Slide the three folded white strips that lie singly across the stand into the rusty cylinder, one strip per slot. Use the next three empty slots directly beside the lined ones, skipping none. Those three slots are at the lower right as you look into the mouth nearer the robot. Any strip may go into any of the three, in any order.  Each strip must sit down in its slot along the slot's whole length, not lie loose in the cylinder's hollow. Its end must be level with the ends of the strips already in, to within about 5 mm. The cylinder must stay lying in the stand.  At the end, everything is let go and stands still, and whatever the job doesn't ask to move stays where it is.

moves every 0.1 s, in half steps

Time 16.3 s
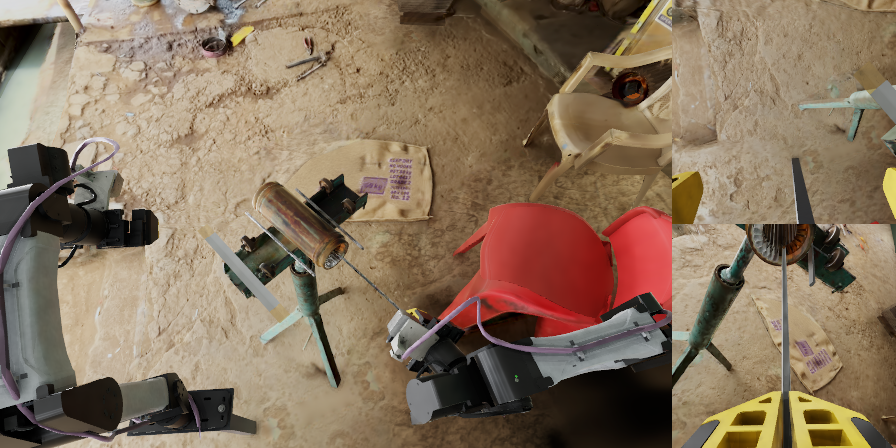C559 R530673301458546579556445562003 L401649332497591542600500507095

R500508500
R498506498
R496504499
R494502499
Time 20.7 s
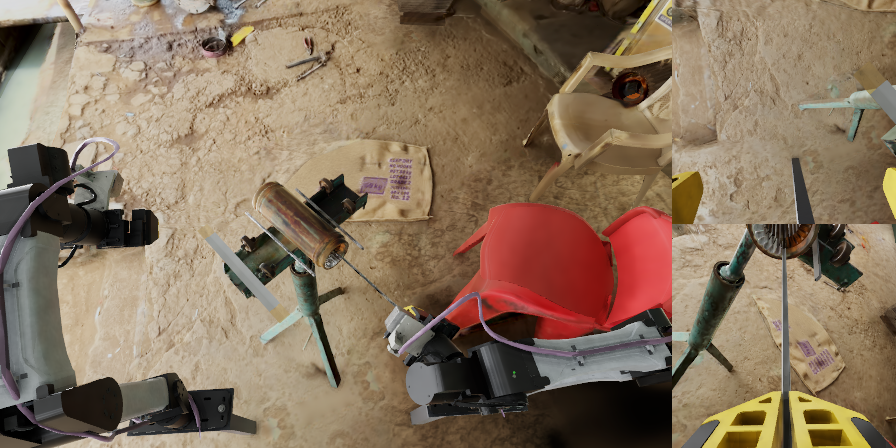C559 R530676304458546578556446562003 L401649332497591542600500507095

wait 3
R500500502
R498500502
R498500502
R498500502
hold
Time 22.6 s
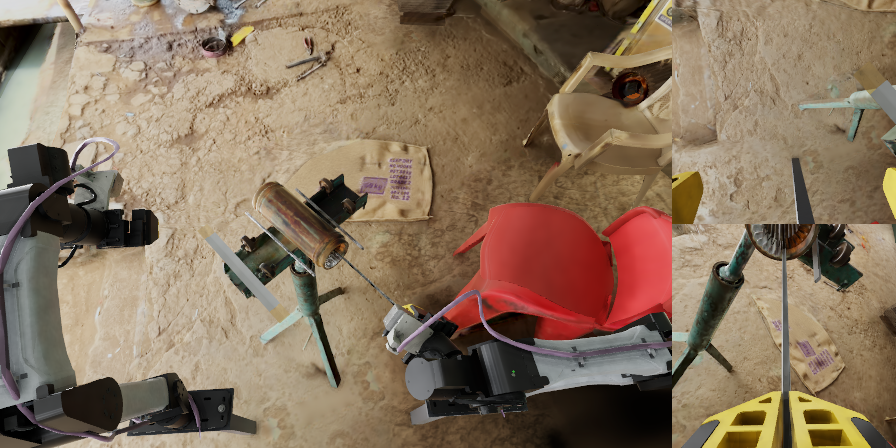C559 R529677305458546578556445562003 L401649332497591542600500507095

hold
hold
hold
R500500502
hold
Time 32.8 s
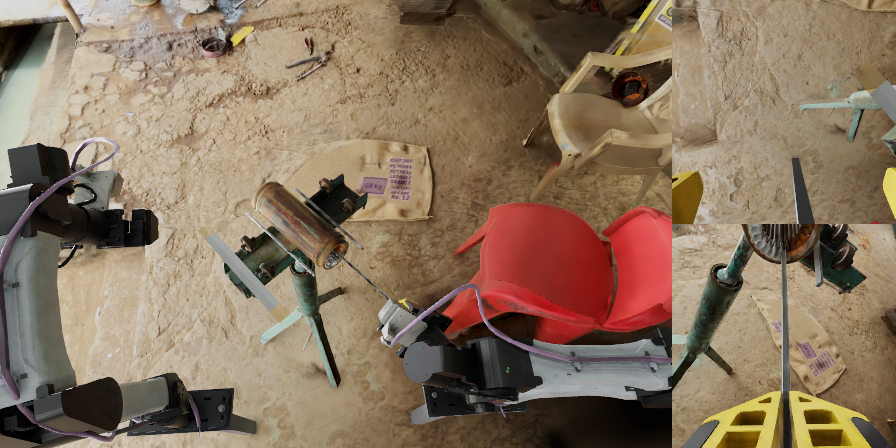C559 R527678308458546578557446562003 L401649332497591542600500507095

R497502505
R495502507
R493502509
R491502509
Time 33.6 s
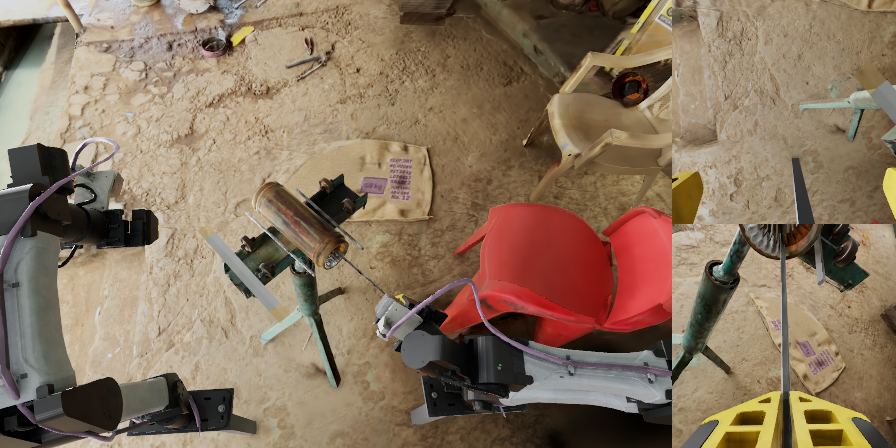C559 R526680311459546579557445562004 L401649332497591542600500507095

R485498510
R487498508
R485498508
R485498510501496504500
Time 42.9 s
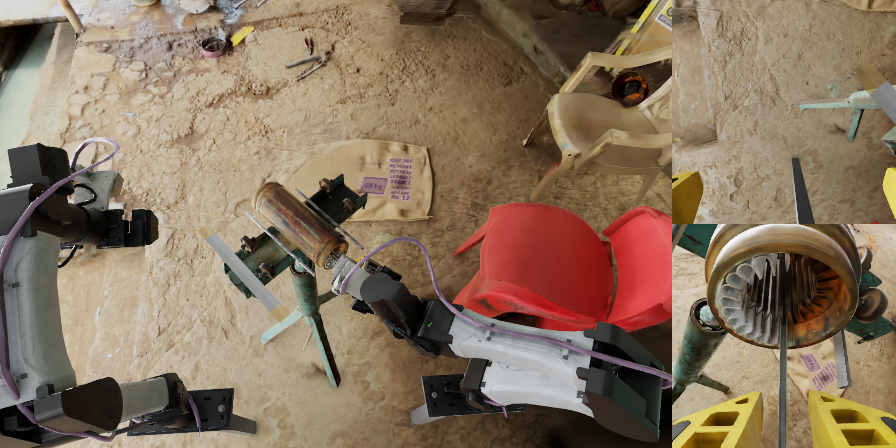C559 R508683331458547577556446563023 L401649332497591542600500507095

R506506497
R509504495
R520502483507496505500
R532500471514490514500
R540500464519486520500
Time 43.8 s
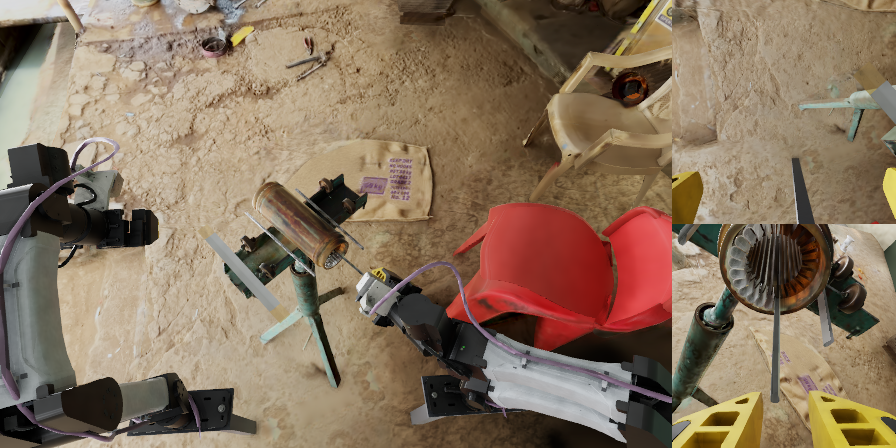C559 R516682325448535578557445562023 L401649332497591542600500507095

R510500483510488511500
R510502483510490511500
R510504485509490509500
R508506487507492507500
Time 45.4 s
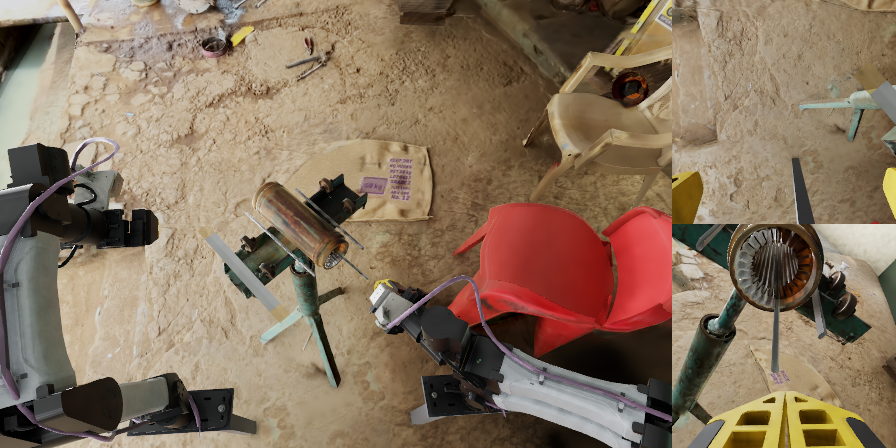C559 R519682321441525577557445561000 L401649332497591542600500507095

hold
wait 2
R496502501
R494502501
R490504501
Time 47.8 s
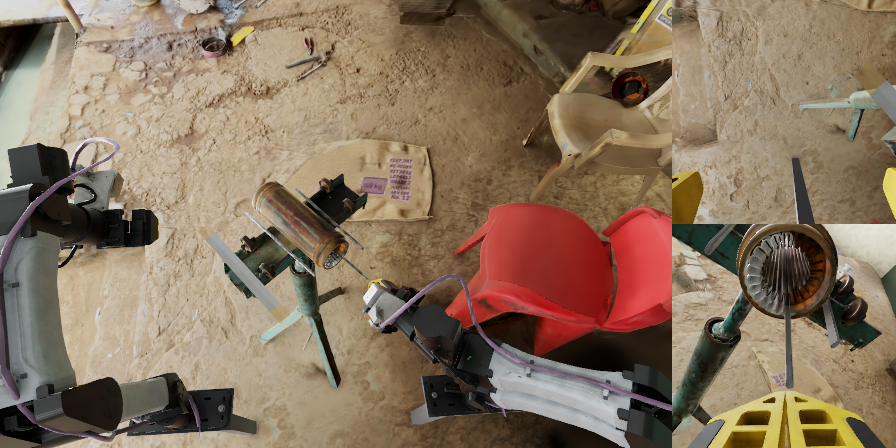C559 R516683322440525576556445562000 L401649332497591542600500507095

R498494500
R500496502
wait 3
R498502500
R498502502
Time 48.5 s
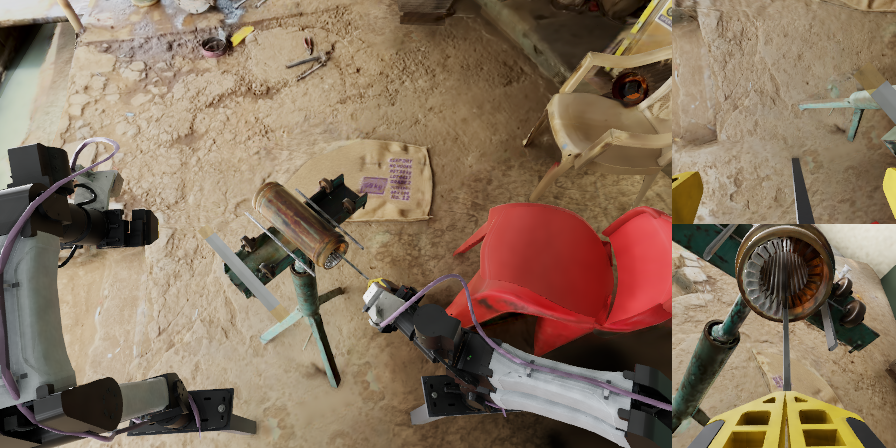C559 R516682322440525576557445562000 L401649332497591542600500507095

R497500505
R497500505
R497496506
R497494506
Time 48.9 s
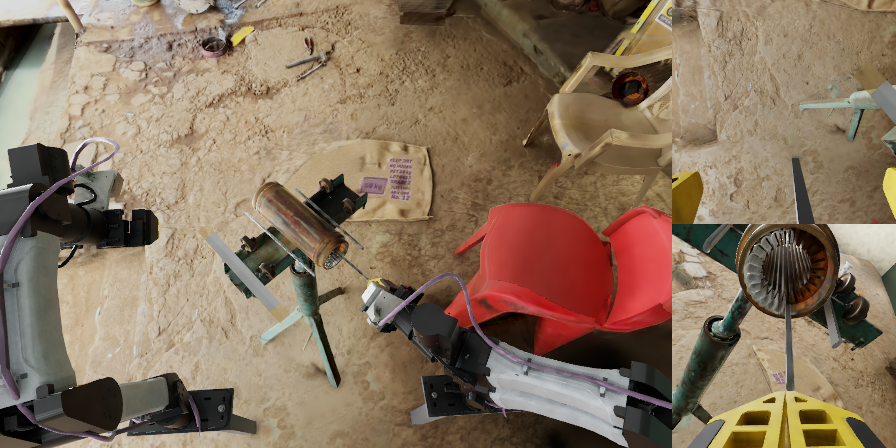C559 R516684322441526577556445562000 L401649332497591542600500507095

R495494507
R493492507
R493494507
R493492507
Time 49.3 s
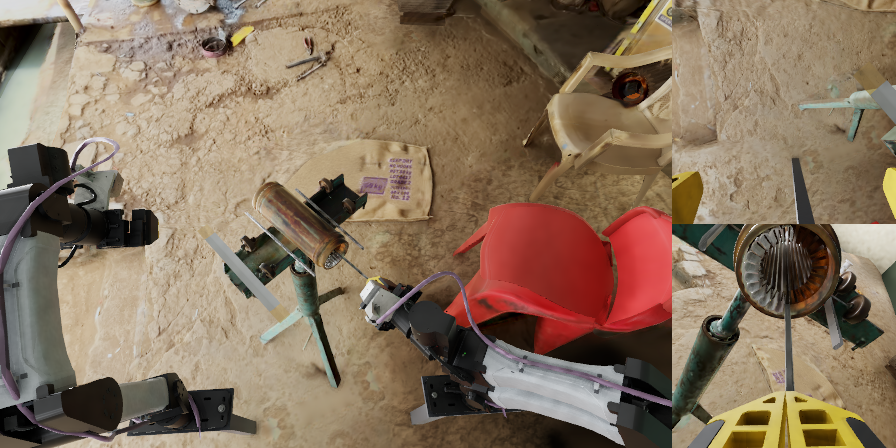C559 R515684323442527577556445562000 L401649332497591542600500507095

R495492505
R495490505
R495492505
R493494505
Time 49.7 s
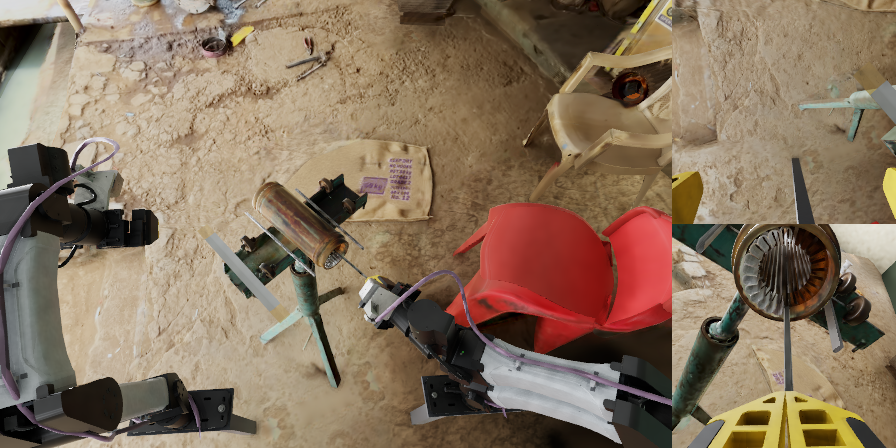C559 R515684324441526577556445562000 L401649332497591542600500507095

R493496505
R493494505
R495492507
R495492507
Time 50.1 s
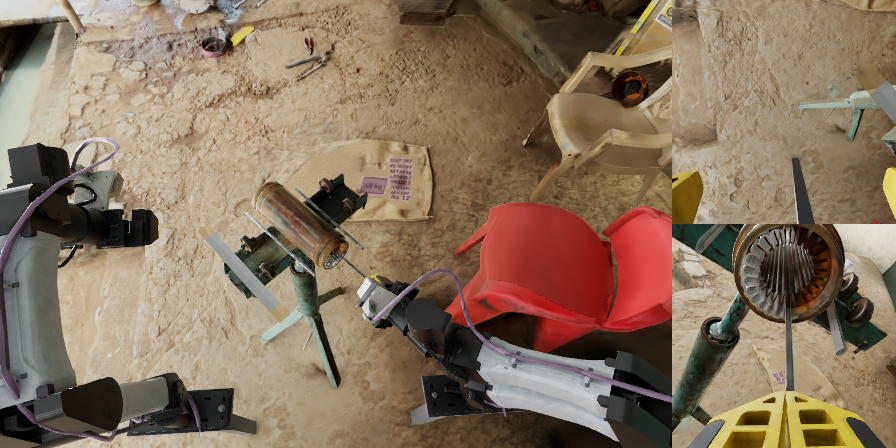C559 R514684325442527577556445562000 L401649332497591542600500507095

R495492505
R496494503
R496494501
R498496500
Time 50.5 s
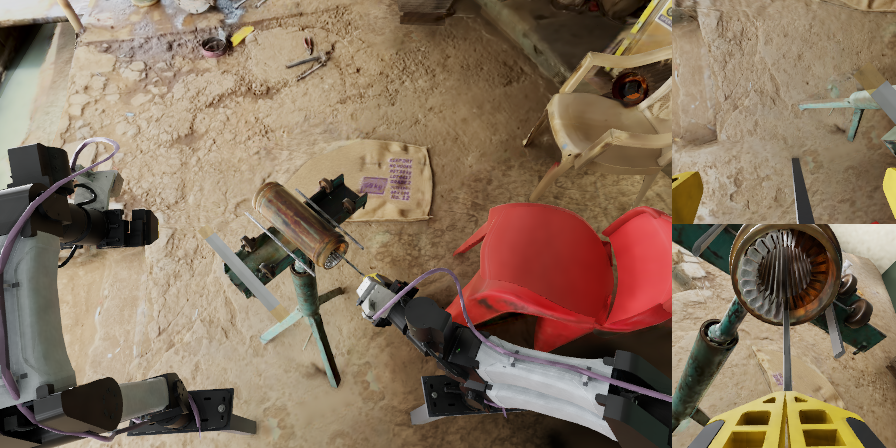C559 R514684325441526577557446562000 L401649332497591542600500507095

R498496500
hold
hold
hold
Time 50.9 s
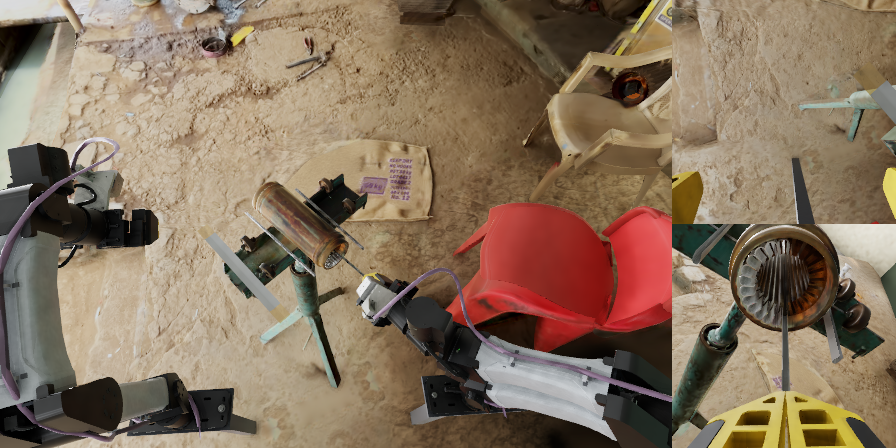C559 R513683325441525577557446562000 L401649332497591542600500507095

hold
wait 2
R500502502
R498504502
R497502505
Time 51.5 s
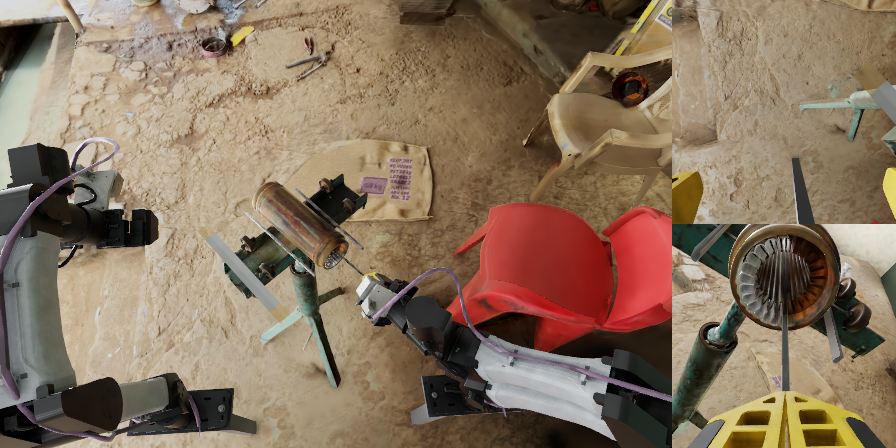C559 R513684325441525577556445562000 L401649332497591542600500507095

R495500505
R495496505
R495492505
R495490505
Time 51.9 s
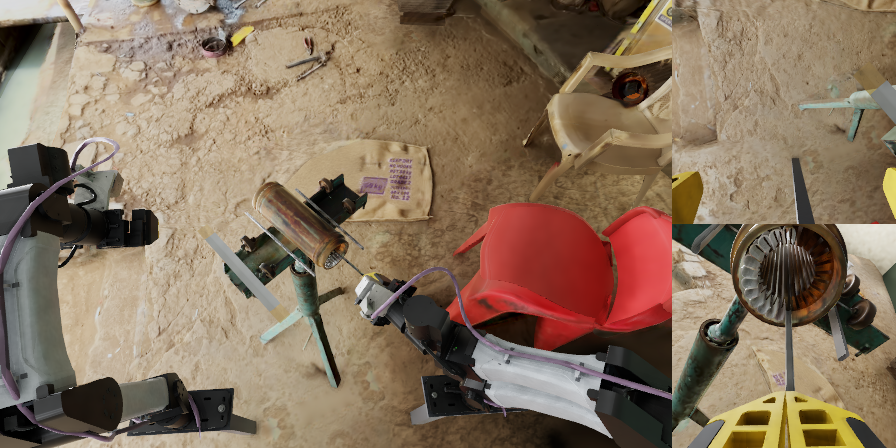C559 R513685326441526576556445562000 L401649332497591542600500507095

R493490505
R493490505
R493490505
R493490505
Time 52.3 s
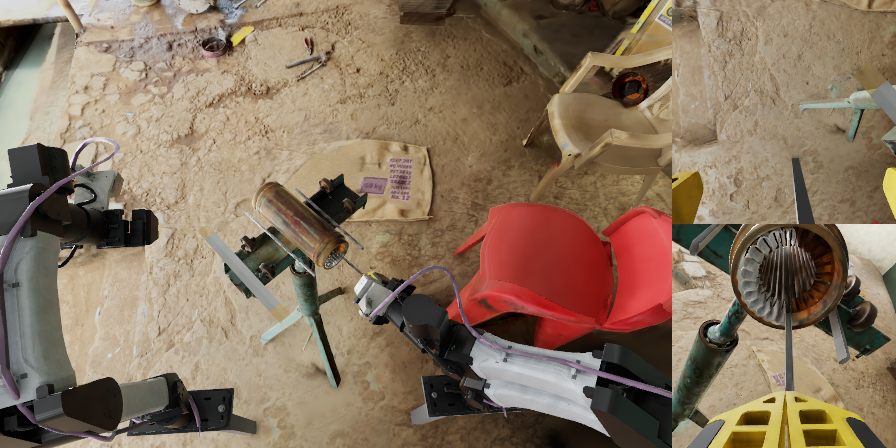C559 R512685326441526576556445562000 L401649332497591542600500507095

R493490507
R493490507
R493490507
R491490505
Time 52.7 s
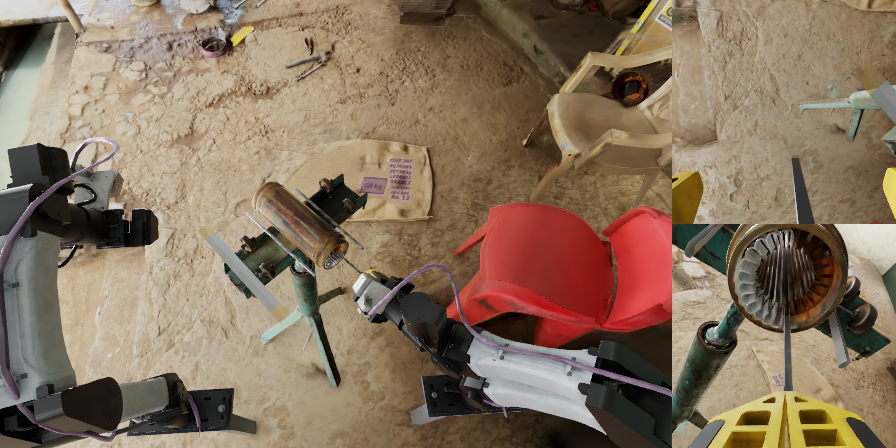C559 R512685327441526576556445562000 L401649332497591542600500507095

R491490505
R493490505
R493490505
R495490505
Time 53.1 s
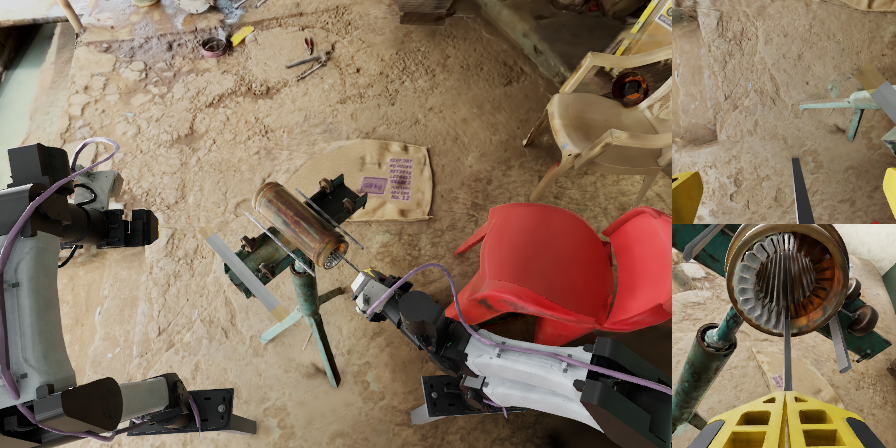C559 R511685328441526576556445562000 L401649332497591542600500507095

R494492503
R496490503
R496492501
R496494501
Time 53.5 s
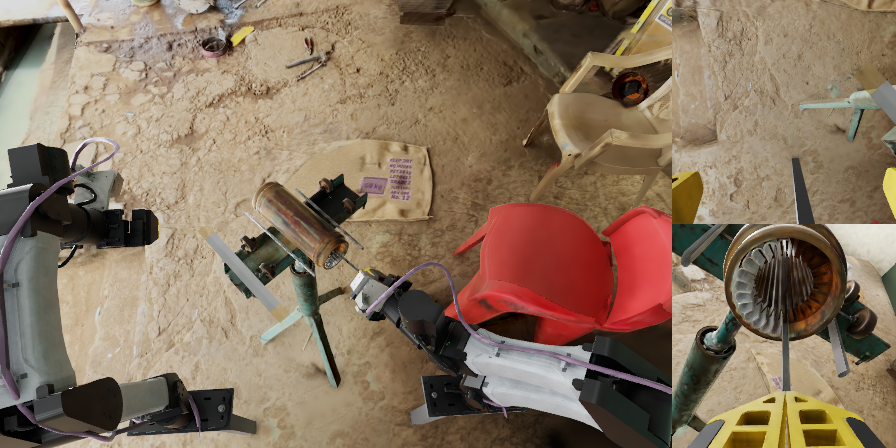C559 R511684328441525577556445562000 L401649332497591542600500507095

hold
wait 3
R498500502
hold
R497498505
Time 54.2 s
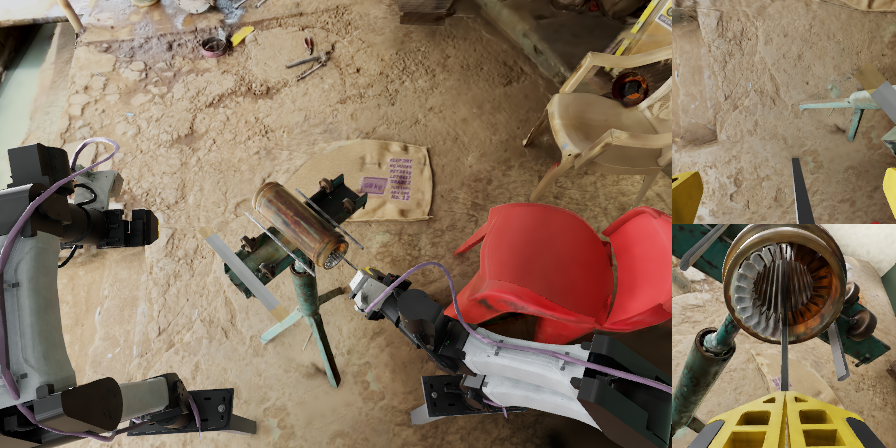C559 R510684328441525577556445562000 L401649332497591542600500507095

R496498503
R497498505
R497500505
R497500505
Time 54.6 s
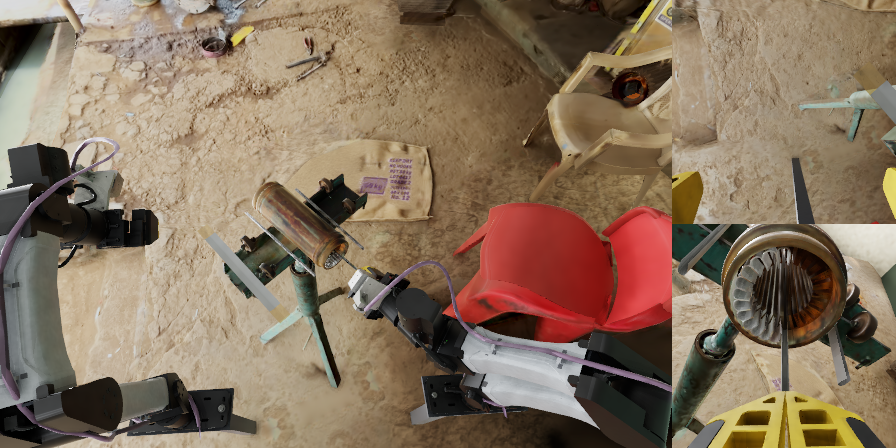C559 R510683329441525577556445562000 L401649332497591542600500507095

R495500505
R495500505
R497498506
R497498506
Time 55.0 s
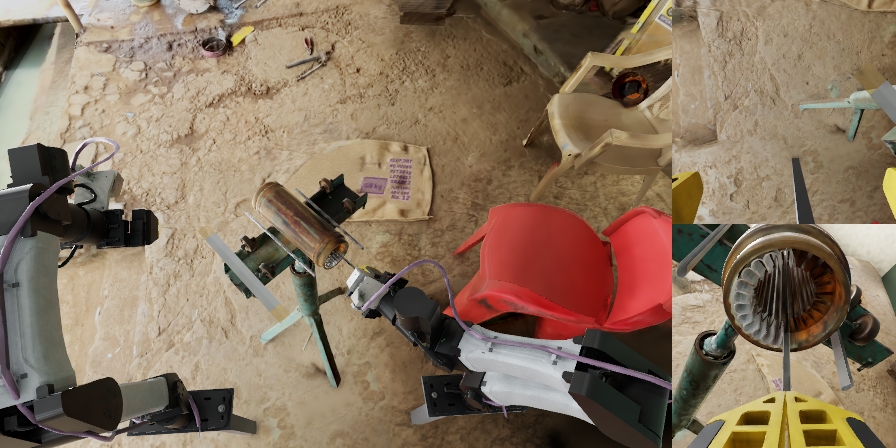C559 R509684329441526576556445562000 L401649332497591542600500507095

R497500506
R497500505
R497502505
R497500506
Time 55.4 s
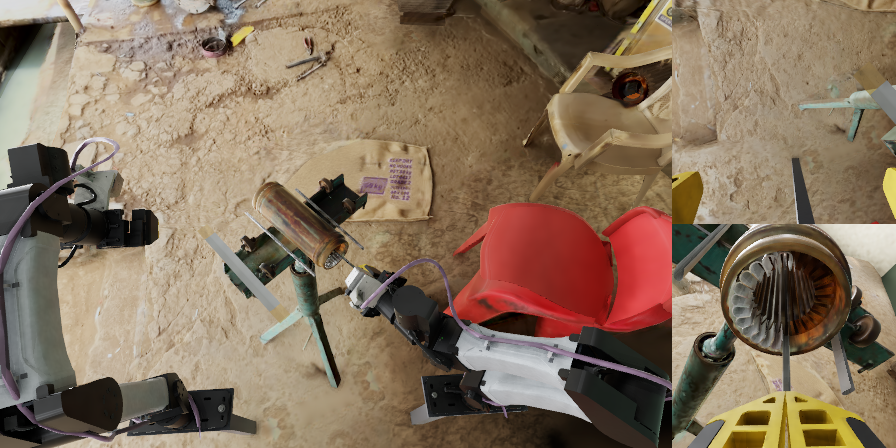C559 R508684330441525577557445562000 L401649332497591542600500507095

R497500506
R497500506
R497498505
R499500504
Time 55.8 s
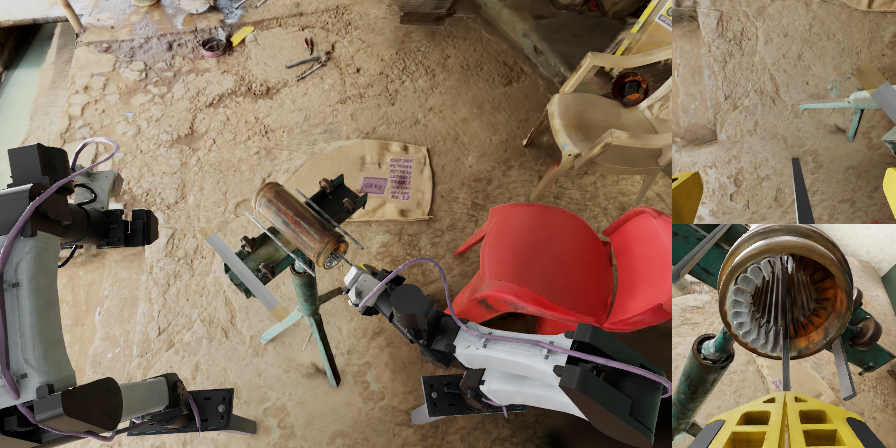C559 R507683331441525577557445562000 L401649332497591542600500507095

hold
hold
hold
hold
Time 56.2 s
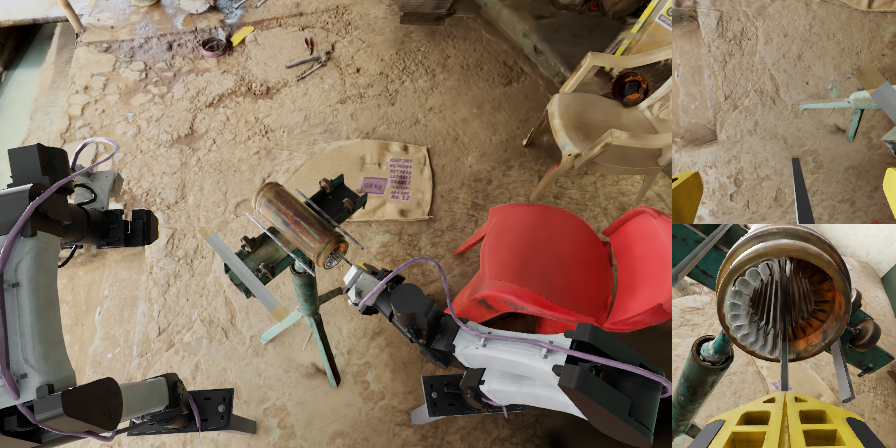C559 R507683331441525577557445562000 L401649332497591542600500507095

R500502502
R499502504
R497502505
R495500505
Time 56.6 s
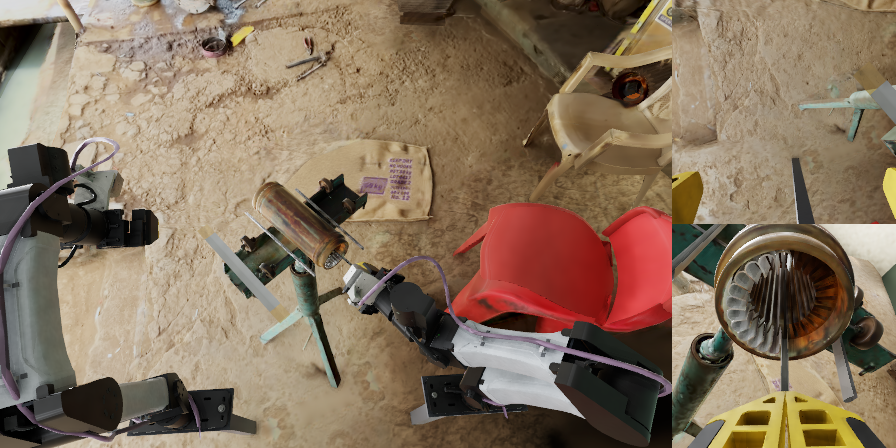C559 R507684331441526576556445562000 L401649332497591542600500507095

R495498505
R495498505
R497498505
R497498505
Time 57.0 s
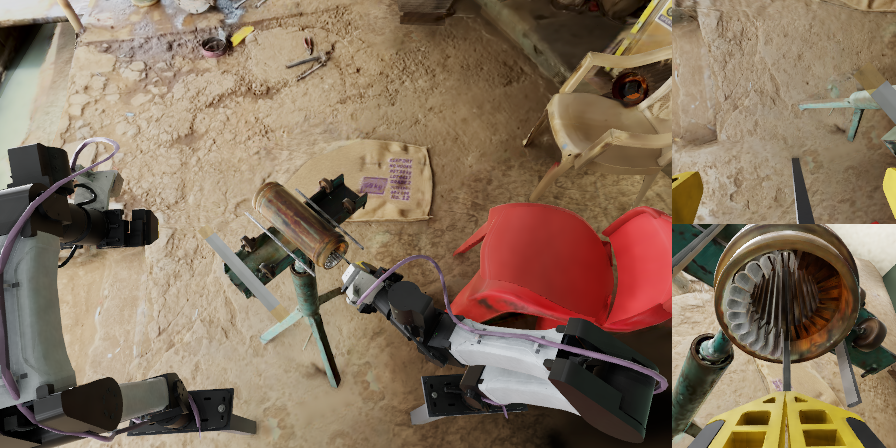C559 R507684332441526576556445562000 L401649332497591542600500507095

R495496505
R495496507
R495496505
R495498505
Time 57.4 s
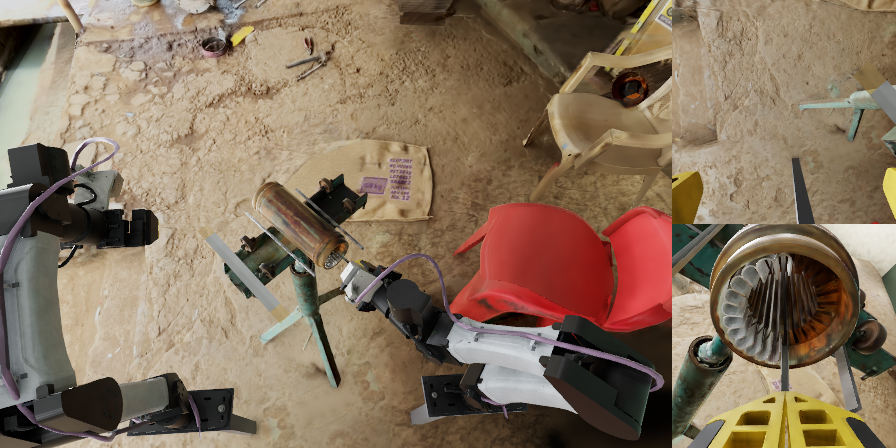C559 R506684333441526576556445562000 L401649332497591542600500507095

R495498505
R495498505
R495496505
R495496505
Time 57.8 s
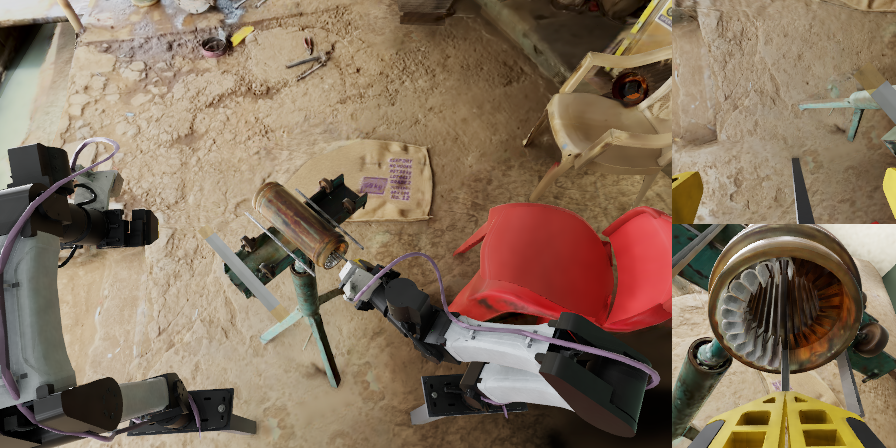C559 R505684333441526576556445562000 L401649332497591542600500507095

R495498505
R497500505
hold
hold
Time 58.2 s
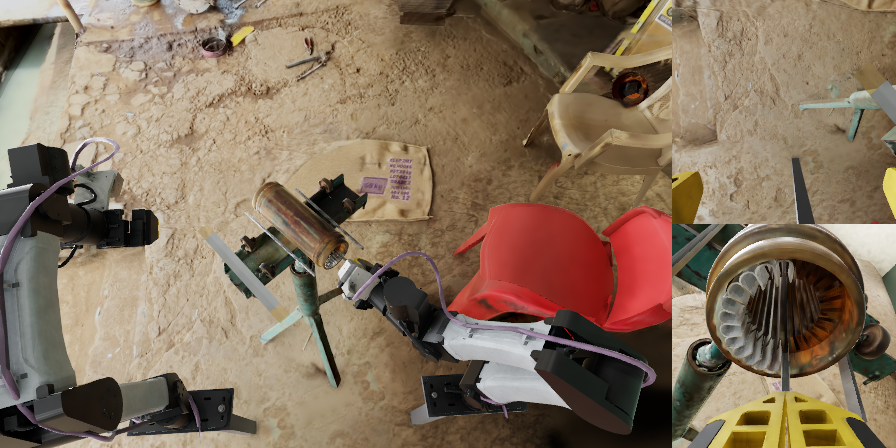C559 R505684334441526576556445562000 L401649332497591542600500507095

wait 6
R498500502
R496500503
R497500505
R496500503
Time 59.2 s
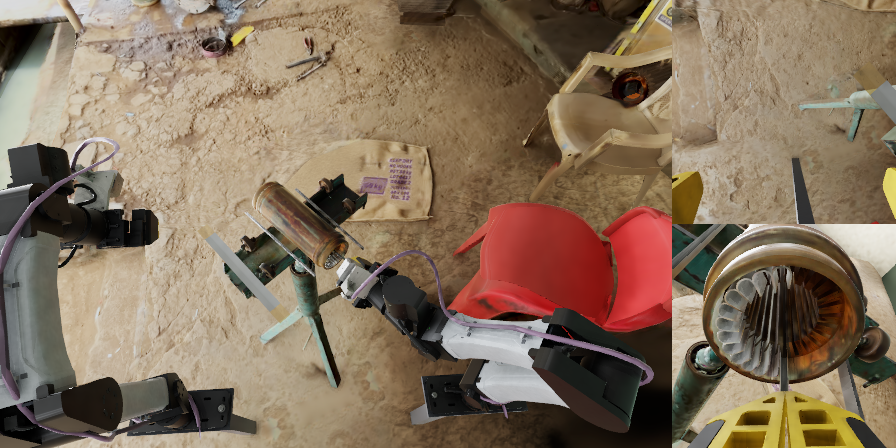C559 R504684335441525576556445562000 L401649332497591542600500507095

R497498505
R494498503
R495498505
R496500503
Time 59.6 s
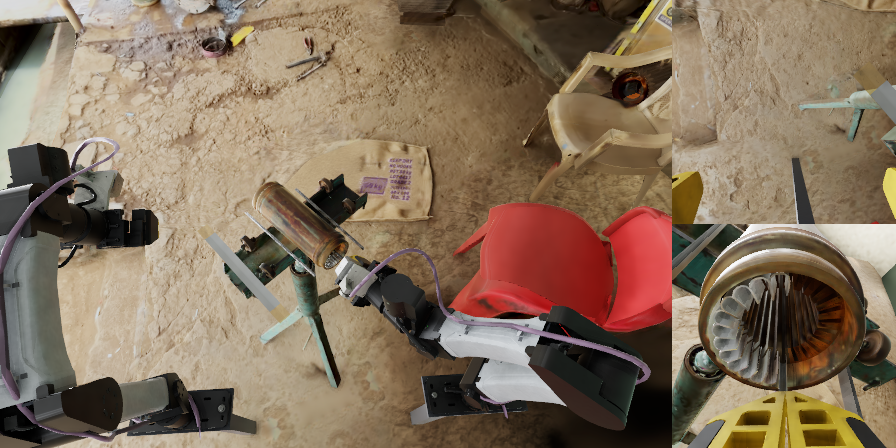C559 R503684335441525577557445562000 L401649332497591542600500507095

R496502503
R496500503
R495500505
R495500505
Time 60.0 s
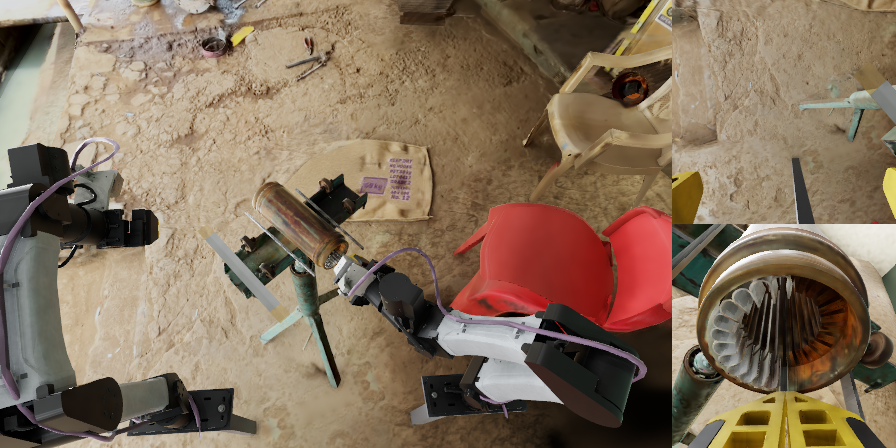C559 R503684336441525576556445562000 L401649332497591542600500507095

R495500505
R496500503
R497500505
R497498505
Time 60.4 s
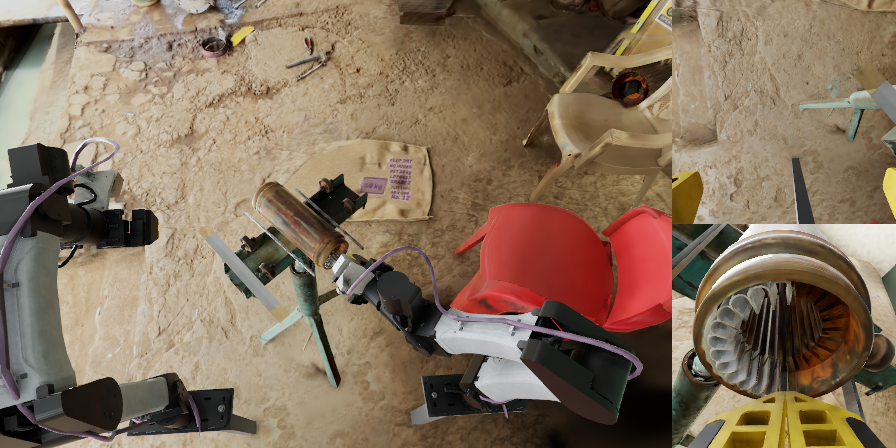C559 R502684337441525577557445562000 L401649332497591542600500507095

R497500505
R496500503
hold
hold
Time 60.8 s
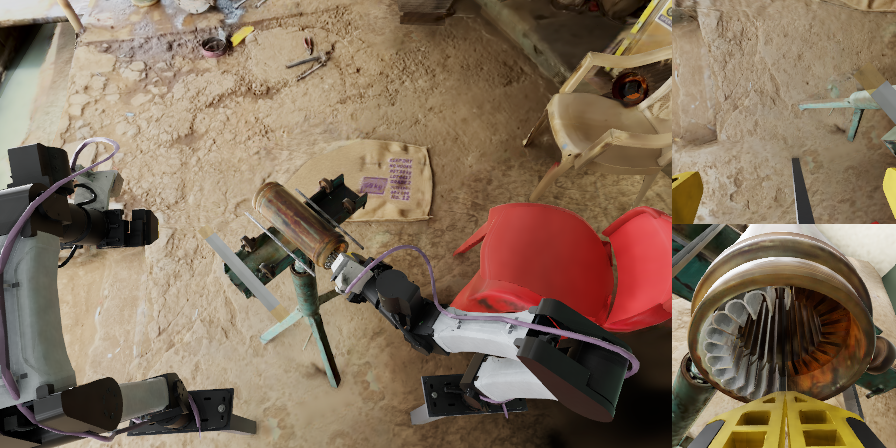C559 R502684337441525577557445562000 L401649332497591542600500507095

hold
hold
R516500484498500500518
R532496467498500502518
R540488456487502510513
